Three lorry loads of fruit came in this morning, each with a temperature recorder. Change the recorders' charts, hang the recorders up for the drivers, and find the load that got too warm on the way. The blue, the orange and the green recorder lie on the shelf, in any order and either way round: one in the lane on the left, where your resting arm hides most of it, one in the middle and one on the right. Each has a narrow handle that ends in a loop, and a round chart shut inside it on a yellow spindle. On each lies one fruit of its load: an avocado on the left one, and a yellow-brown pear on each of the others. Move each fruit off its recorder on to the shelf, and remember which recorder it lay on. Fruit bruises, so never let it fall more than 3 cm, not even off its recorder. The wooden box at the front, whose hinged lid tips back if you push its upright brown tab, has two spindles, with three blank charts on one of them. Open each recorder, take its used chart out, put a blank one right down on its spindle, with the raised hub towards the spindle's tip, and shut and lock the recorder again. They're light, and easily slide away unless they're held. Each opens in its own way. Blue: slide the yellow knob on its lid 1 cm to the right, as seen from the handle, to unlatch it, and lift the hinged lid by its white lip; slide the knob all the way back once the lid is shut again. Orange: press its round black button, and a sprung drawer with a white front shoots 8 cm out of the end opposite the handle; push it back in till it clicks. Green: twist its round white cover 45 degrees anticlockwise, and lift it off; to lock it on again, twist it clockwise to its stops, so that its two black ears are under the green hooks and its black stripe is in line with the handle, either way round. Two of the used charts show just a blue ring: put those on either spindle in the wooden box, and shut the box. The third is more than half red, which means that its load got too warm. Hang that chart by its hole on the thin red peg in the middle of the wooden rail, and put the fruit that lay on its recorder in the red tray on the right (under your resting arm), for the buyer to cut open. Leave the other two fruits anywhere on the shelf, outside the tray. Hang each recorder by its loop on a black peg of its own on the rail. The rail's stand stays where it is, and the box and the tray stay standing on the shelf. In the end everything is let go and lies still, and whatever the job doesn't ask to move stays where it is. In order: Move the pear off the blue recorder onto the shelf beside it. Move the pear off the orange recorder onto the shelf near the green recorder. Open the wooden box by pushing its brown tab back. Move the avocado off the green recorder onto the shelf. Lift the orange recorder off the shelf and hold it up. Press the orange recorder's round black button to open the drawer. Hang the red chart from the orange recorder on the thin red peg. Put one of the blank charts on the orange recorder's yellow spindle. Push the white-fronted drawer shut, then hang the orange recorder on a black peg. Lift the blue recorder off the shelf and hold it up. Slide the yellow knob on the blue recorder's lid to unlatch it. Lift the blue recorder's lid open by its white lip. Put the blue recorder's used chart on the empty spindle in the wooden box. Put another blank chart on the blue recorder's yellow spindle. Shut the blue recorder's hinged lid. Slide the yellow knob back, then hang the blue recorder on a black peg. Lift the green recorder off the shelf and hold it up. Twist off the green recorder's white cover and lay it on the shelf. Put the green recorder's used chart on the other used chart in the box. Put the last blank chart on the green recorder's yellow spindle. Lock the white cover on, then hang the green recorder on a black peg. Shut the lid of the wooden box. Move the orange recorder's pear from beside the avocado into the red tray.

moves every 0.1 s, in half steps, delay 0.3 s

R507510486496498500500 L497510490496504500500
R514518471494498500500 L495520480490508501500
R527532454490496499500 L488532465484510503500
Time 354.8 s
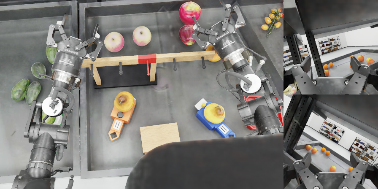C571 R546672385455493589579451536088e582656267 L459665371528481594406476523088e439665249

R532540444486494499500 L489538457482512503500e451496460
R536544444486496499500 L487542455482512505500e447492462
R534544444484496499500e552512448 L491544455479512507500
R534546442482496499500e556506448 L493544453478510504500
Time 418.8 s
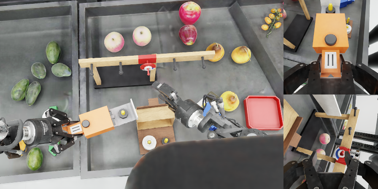C571 R512713329438543566468410529066e601649266 L452713298559578520466502594039e395613252

R503534458465510516500
R503534458467512514500
R499536456465512514500
R497536454465512514500
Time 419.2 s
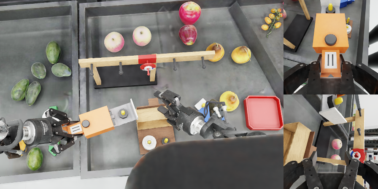C571 R512719321436552557480417553066e603651263 L452713298559578520466502594039e395613252

R495536456465512512500
R495536456463514509500
R495536458465516508500e492520471
R493536457465516508500e488522471
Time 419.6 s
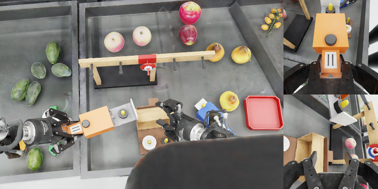C571 R512726311436560549493433574066e603654258 L452713298559578520466502594039e395613252

R491540455463518507500
R493540459466518506500
R491538463466518504500
R488538465466518502500
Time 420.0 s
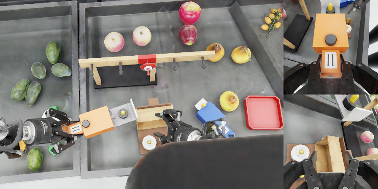C571 R511733303438568540506454588066e601657254 L452713298559578520466502594039e395613252

R486534471468518502500
R488530475472516500500
R489520483480512499500
R489516487482510499500
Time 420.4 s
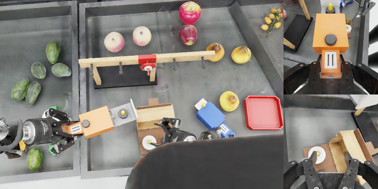C571 R509741296442575530519477595066e597661251 L452713298559578520466502594039e395613252

R491516491482510499500
R492514493486508499500
R492512497488506499500
R494510498490506499500
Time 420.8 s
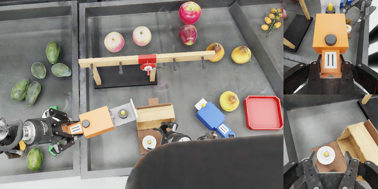C571 R507745293445580524527490596066e593662251 L452713298559578520466502594039e395613252

R492508499490506499500
R492510497488508499500
R494506500492506499500
R496502500e499494514
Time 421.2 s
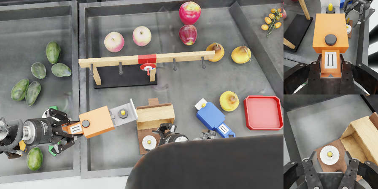C571 R506748292447582519532498595066e590663252 L452713298559578520466502594039e395613252

Re503494514
R503500508
R504500506
R504500504
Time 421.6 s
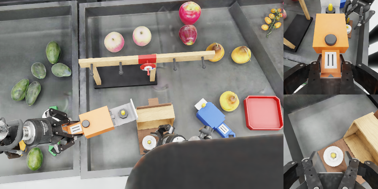C571 R505748291447583517534502594066e588663253 L452713298559578520466502594039e395613252

hold
hold
hold
hold
